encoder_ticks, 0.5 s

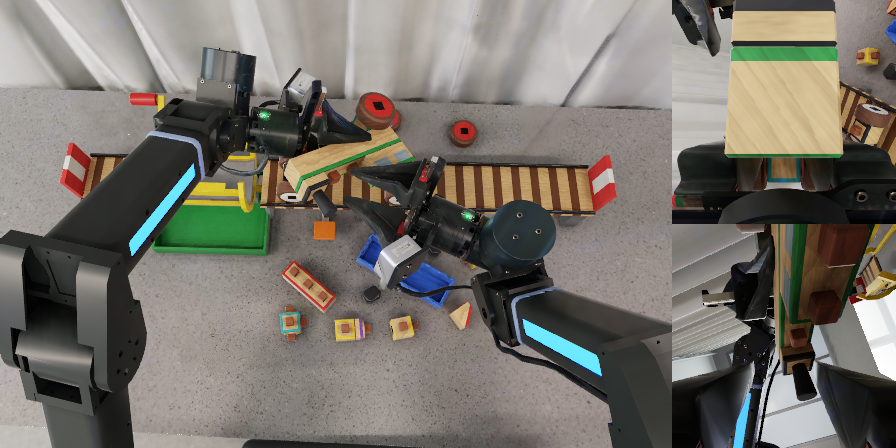R joints 13 108 40 70 -52 -66, 385 -19 304, 42 91 2, -33 17 -93, 47. L joints -13 131 100 -23 67 -48, 462 -25 266, 1 -95 -30, -18 30 -94, 31. Camera 150 3 845, 33 1 -94, -1 -100 -1
2197,3278,2505,2849,1462,1296,47,1895,3541,3187,1791,2813,1503,31

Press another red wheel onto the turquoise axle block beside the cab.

2234,3338,2554,2890,1497,1311,47,1903,3535,3138,1937,2826,1343,0
